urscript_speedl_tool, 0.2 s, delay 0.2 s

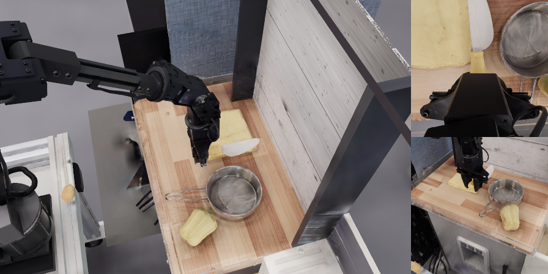R -13 621 405, 1 100 0, 20 0 -98, 26. Camera 673, 0 82 58, 100 0 0

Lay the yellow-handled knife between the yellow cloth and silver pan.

speedl(in_tool([-0.001, 0.000, 0.001, 0.00, 0.00, 0.00]), a=5)
rq_move(255)
